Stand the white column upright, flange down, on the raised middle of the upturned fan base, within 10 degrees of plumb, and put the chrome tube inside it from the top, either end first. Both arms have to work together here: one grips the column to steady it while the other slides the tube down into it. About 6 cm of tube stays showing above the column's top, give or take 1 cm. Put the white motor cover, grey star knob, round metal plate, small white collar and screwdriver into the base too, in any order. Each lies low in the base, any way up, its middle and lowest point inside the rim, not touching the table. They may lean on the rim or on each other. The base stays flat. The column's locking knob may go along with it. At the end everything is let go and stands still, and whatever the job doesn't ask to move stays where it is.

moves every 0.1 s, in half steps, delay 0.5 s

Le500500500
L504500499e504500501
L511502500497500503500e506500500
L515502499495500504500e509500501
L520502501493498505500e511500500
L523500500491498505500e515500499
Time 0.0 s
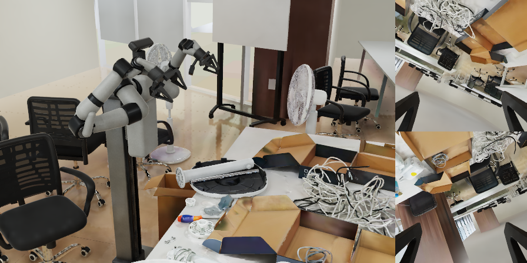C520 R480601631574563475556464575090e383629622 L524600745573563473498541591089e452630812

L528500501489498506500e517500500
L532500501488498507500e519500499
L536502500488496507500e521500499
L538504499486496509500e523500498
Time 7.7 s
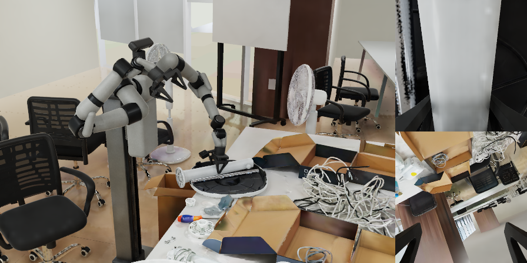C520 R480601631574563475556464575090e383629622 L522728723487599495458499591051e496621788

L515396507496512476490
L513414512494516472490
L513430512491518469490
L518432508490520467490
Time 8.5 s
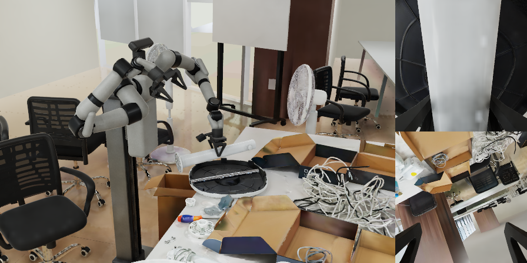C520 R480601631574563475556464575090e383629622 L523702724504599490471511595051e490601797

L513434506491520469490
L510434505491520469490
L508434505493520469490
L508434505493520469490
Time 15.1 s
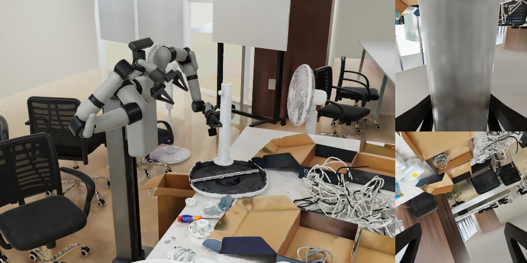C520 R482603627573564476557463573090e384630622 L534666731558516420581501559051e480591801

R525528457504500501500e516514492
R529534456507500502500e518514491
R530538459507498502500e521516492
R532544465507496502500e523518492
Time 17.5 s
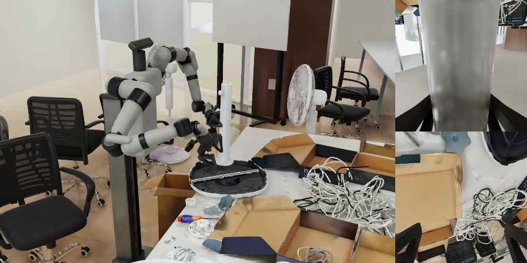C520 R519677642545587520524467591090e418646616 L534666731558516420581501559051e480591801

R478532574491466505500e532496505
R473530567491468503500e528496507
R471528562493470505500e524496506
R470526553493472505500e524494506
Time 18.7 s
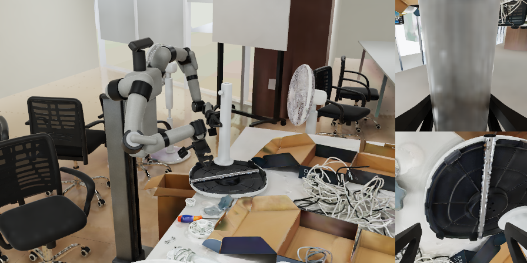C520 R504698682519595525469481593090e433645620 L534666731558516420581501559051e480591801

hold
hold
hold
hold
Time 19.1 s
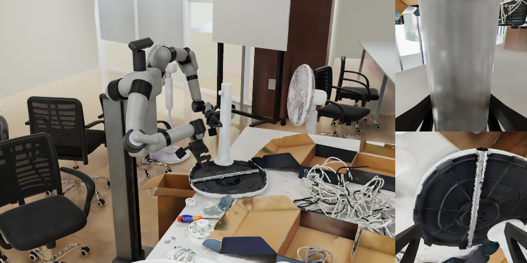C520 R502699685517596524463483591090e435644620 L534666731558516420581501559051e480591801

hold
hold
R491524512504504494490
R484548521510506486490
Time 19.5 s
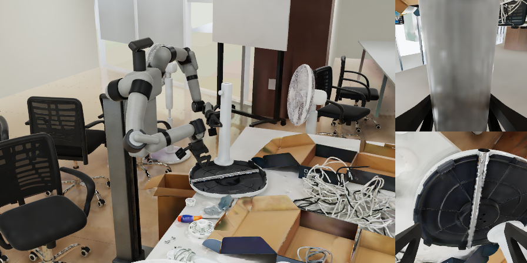C520 R502699685516596524462483591090e433646621 L534666731558516420581501559051e480591801

R468568535518506485480
R465570538518508485485e418536519
R471560536516508486493e442494491
R479556525513506483487
R489562517512510481487
R477562525512508487493e501460472
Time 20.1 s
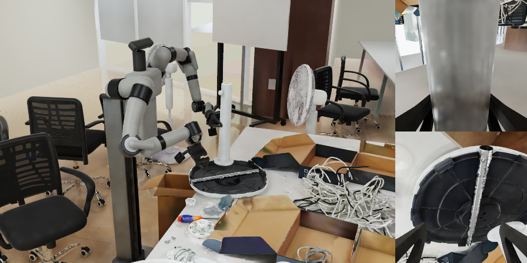C520 R500707687526592528462483591071e426652624 L534666731558516420581501559051e480591801

R489562523506504494500e539462477
R529552502498502494500
R553536500497504492500
R537522519502502495500
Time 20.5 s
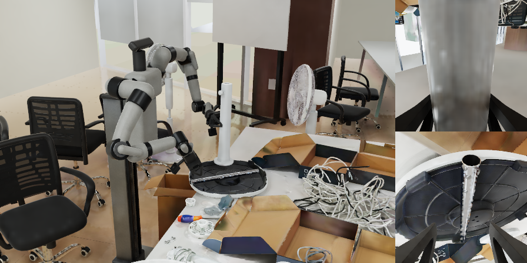C520 R496720697541583538465476590049e418654625 L534666731558516420581501559051e480591801

R514512516503502497460e525500506
R507504502501502497460e512494498
R509496497499502498466
R505498496500502500479
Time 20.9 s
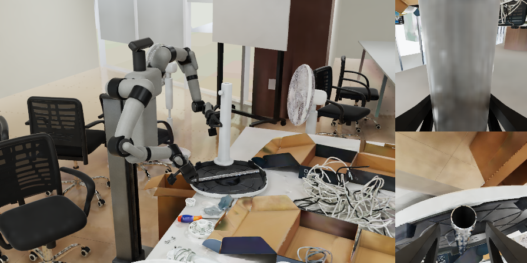C520 R498731699542582537465477591049e422652625 L534666731558516420581501559051e480591801

R507498495500502500479
R505498496500502500479
R505474496
R504448494
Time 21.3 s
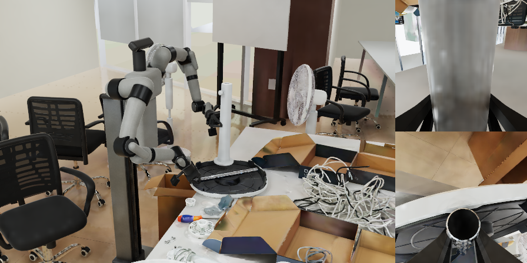C520 R498732701543582539464476590022e425652626 L534666731558516420581501559051e480591801

R509412490
R508402480e513426453
R505404466e511412449
R511406454
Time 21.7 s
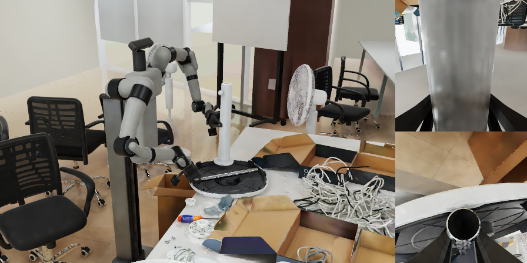C520 R498731701542582538465476590022e425650624 L534666731558516420581501559051e480591801

R517424458498504494490
R512444468
R504474482
R504488492e504480494
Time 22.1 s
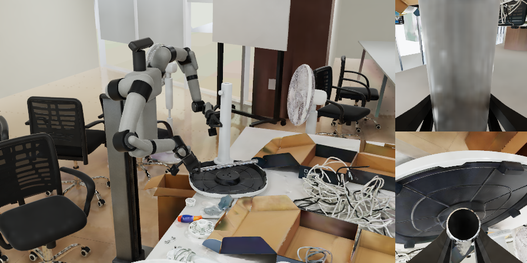C520 R496714699540582540464474590022e426641618 L534666731558516420581501559051e480591801

R507494495e506486498
R509494497
R510496498
R508494499
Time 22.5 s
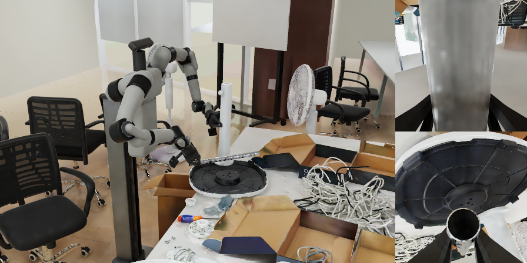C520 R498703693542582538465476590022e425630613 L534666731558516420581501559051e480591801

R508494499
R508496499
R508496499
R508494499
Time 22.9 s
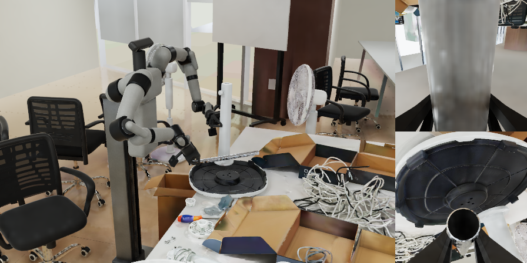C520 R497703692542583538464477590022e426628612 L534666731558516420581501559051e480591801

R508494499
R508496499
R509496497
R523470500507508502490 L505510483500504500490
R539446501511512507490 L510520469500510500490
R555428499510512505490 L510522462500512500490
R555424504512510504490 L505522466500510500490
R545428507513510506490 L502524470501510502490e531514474
R530454502508508504490e523468498 L499516479501508502490e523506477
R533456498506508504490e525466497 L502506476500508500490
R540446498509512507490 L506506475499508498490
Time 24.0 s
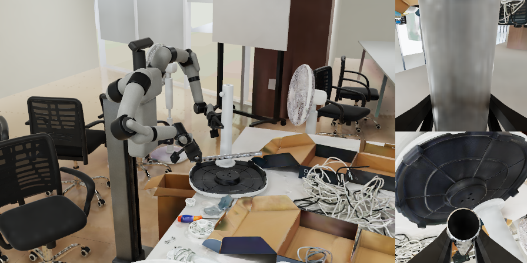C520 R502696692540583540472470591022e428626612 L536668727555514418583500555051e484594799

R552428502510512505490 L506516470499510498490
R540448498507508502490 L499514481500508500490
R532456499508508504490 L496512489
R536448500510510509490 L495516493e515506482
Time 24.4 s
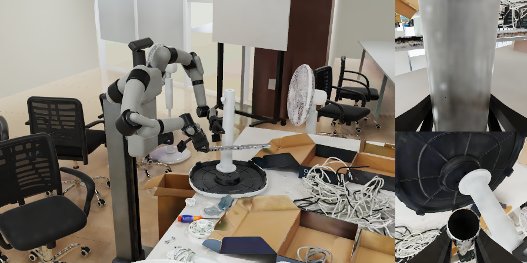C520 R507686693536582544478461590022e433621611 L537672723551516416585501552051e488597795

R549430501511512507490 L497516492501504502490e516508479
R538446499507508502490 L498508490
R530452500508508504490 L502504493
R532444501512512509490 L499508496
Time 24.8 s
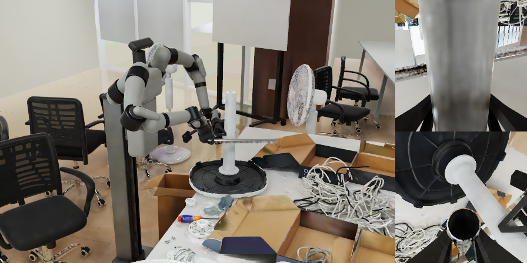C520 R514676694535581547486454588022e437616612 L538674719548515414587500549051e491599793

R545426501512512509490 L497512497
R534446500508508504490 L495510498
R526448501508508504490 L497508497
R522438501512512510490 L499508498
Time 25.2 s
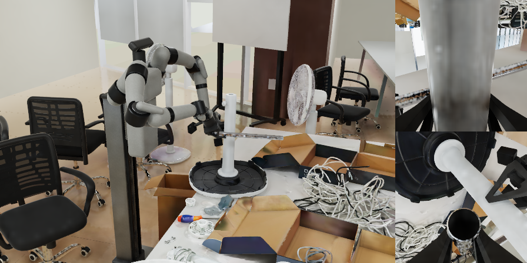C520 R520666695533579551494448585022e441613612 L538677719548516413588500548051e493601791

R532420501514514510490 L499512496
R529442498508512504490 L497510497
R519446499508512505490 L495508498
R513434502515514512490 L495506498
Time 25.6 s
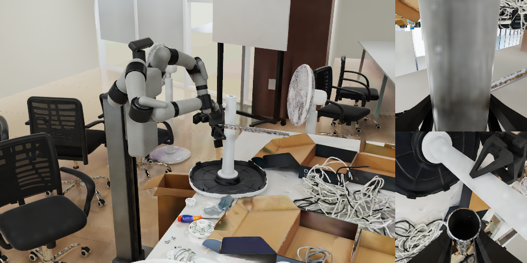C520 R525656696532578554503442581022e444608613 L539679719548516413588501548051e494602790

R521416499516518509490 L495504498e505500492
R521444494508514504490 L495504498
R509450497509512507490 L493506498
R504436499513516512490 L496506499
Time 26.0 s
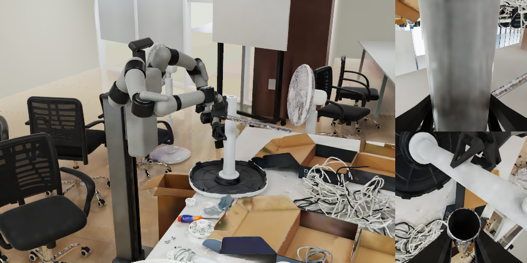C520 R528645697529576558512436576022e446604614 L539679718548515413588500548051e494603789

R507420495515518512490 L496506501
R501416497514518510490 L496506501
R490422502515516512490 L496506501
R488426502515516512490 L496506501
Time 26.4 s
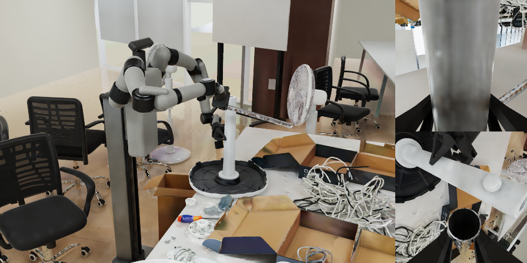C520 R529633699528572563522431569022e446599614 L539679718547514413588500547051e495603789

R487426500515516512490 L496506501
R481428501516516514490 L496506501
R481428501515516512490 L498504501
R478428499513516512490
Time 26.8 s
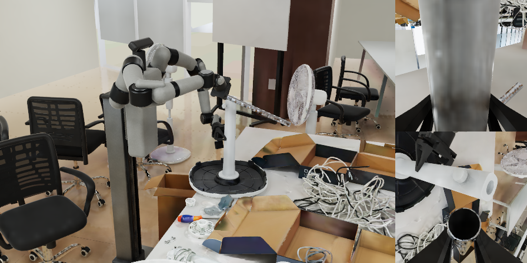C520 R528618699529568568537427558022e443593613 L539679718547514413588500547051e495603789

R477428500513516512490
R477428500515516512490
R477428500515516512490
R477428502515518512490
